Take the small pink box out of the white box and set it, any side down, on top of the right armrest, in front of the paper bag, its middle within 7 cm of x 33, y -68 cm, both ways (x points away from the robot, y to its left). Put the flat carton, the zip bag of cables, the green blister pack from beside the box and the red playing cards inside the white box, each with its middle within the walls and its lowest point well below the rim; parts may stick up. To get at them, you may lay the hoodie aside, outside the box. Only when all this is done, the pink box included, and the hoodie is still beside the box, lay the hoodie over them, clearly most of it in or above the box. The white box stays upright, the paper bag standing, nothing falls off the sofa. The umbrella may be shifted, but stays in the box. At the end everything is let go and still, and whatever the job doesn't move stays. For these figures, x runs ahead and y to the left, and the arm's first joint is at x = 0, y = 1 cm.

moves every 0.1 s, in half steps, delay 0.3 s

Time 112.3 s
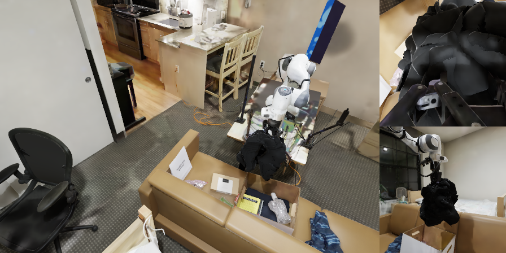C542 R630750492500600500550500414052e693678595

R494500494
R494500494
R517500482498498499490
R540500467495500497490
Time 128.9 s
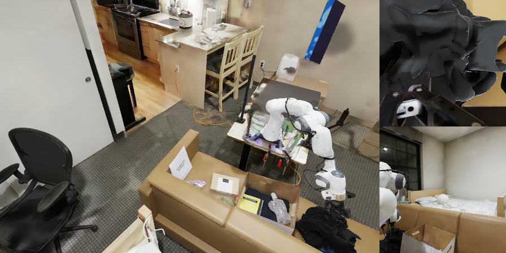C542 R752865417520590460548456424089e702735517

R373386543496460507500
R371390542495460509500
R372398545495460509500
R372408545495458509500
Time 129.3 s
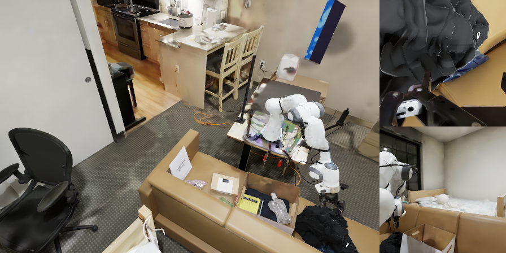C542 R738850422524589462558456431089e688721522

R382432543495462509500
R391452539496466507500
R402468536496470507500
R430478524497478505500
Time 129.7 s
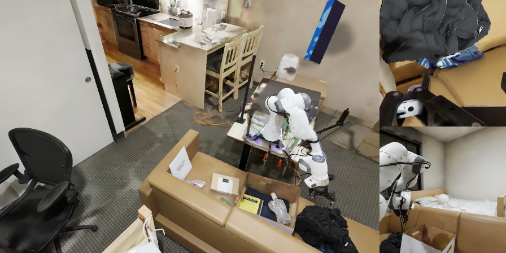C542 R718836427529589465571456446089e666711532

R432488521495480504500
R428496520495480504500
R415502523495478504500
R427502513496484503500
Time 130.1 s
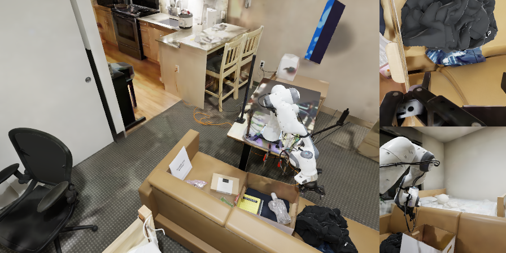C542 R704831434532590469580457458089e652708541

R424504511495484502500
R423506513495482502500
R415508516495480502500
R427506509495484502500
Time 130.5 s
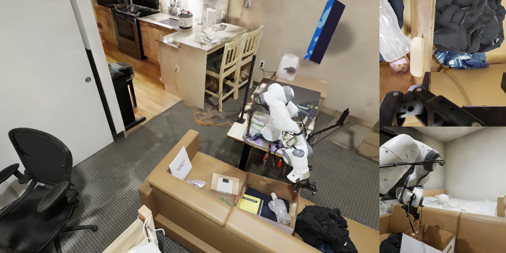C542 R694832439533590472585459467089e645708546

R423506509493484501500
R420508510493482501500
R411508514493480501500
R424506507495486502500
